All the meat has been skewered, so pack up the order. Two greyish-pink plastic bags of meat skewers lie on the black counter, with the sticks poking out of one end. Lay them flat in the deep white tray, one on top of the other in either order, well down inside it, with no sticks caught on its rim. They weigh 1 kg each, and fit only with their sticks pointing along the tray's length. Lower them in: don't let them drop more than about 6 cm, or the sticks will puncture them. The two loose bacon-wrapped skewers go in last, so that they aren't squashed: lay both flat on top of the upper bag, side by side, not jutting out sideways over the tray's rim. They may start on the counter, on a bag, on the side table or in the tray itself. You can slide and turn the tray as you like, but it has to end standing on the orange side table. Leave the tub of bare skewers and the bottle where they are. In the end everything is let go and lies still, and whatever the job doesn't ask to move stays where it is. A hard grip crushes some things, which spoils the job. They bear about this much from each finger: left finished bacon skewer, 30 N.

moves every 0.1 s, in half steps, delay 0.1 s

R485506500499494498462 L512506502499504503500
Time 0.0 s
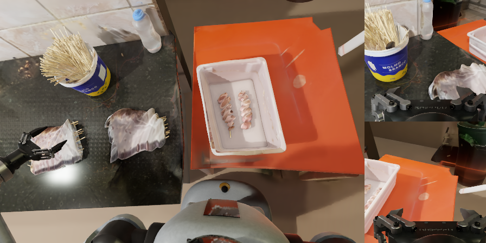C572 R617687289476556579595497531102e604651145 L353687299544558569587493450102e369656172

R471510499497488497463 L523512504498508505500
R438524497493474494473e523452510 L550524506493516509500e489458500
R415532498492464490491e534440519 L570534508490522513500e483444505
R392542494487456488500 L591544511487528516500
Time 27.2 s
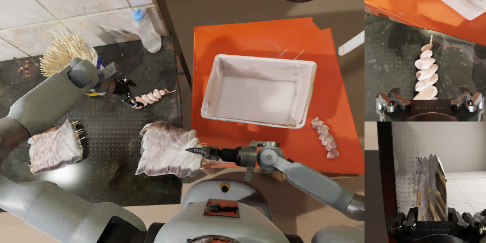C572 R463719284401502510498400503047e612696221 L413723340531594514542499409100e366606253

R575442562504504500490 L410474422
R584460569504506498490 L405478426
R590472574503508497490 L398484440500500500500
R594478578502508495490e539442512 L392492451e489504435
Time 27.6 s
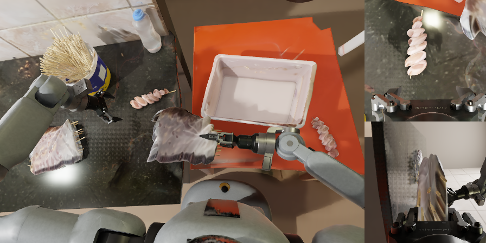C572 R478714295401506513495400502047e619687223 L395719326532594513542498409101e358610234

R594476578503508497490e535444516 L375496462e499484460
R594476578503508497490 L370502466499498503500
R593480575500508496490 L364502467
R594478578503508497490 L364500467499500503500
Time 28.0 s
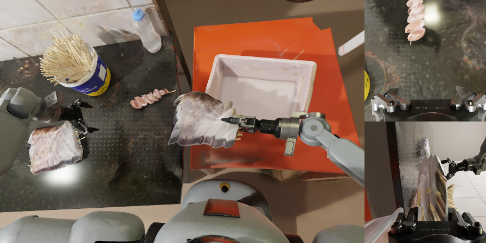C572 R500714310402513518488401504047e626676225 L367718316532594512540498408101e357609226

R595474585503508497490 L363500465
R595474585503508497490e515464520 L362500468500500504500
R597474584503510497490e521438535 L364504467
R598476581501510497490 L364504467
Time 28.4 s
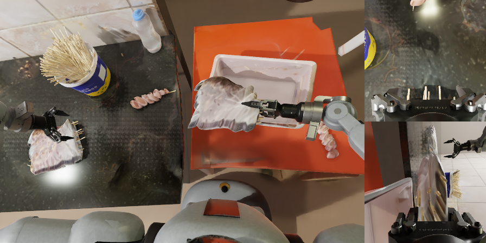C572 R517713323404517522483402504047e629669227 L344718310530595511538498408101e357610226

R591478575502508495490 L373502469501498502500e494538522
R583478572502506495490 L382500474502498504500e495542526
R559476554 L412500480
R541476542504504500490 L441502487
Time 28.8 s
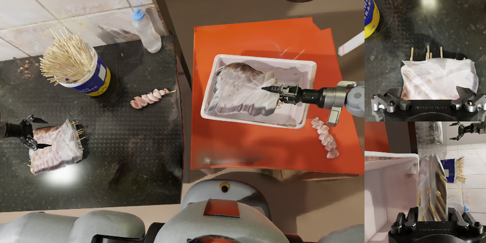C572 R534713336406522526479403506046e632655236 L321719303529595510537498407101e355618229

R513480523 L473498496
R499478513 L489500500e500496506
R493476509 Le502490506
R494474511 L497500497
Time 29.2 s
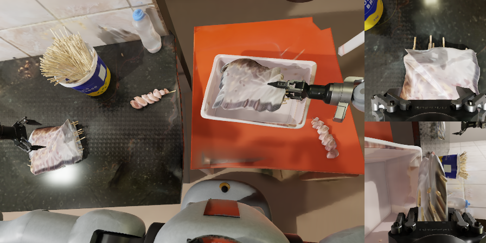C572 R539714339407524527477403506046e632651239 L316719303529595511539499408101e355622231

R496474510 L499500498
R496474510
R497482508
R498488505
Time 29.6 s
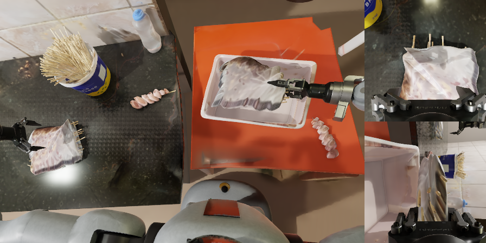C572 R538712339406522527478402505046e632651239 L315719302529595511539498408101e355622231

R499492503
R499494503
hold
hold
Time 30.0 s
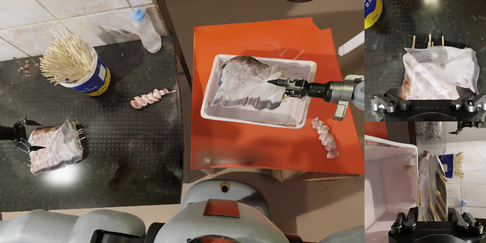C572 R538711340406521528479402505046e632651239 L315719302529595511539499408101e355621231

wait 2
R500508500498500496490 L510502504
R498516501497500493490 L523506508
R497538499497500486490 L547514515500500496500
R494552496494500481490 L567520521501502493500
R495568493494498479490e495490519 L583526525501502493500e508466510
